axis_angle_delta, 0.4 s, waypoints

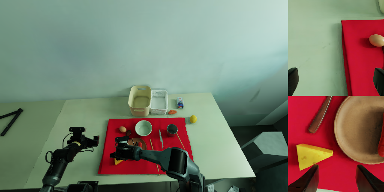R 174 80 101, 20 8 -98, 8 -99 -6, 49. L 249 284 211, 67 -4 -74, -7 -100 0, 100. Camera -76 -53 920, 67 0 -75, -3 -100 -3

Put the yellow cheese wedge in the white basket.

right position: -1.4 3.6 -1.7; rotation: 0.34 -0.83 0.44 1.9; gripper: 5.0
left position: 1.6 4.0 0.8; rotation: -0.06 0.61 0.79 11.8
